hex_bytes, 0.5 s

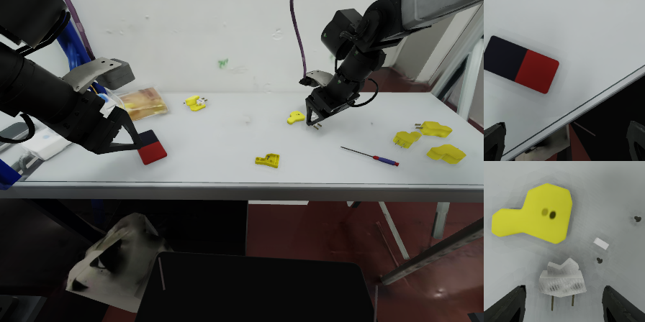R 198 308 450, -17 95 28, 84 -1 55, 54. L -217 211 270, 26 88 41, 84 1 -55, 89. Camera 338, -1 72 69, 100 2 0

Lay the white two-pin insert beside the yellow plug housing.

7FA80C80A80080080062480080080080080080000A
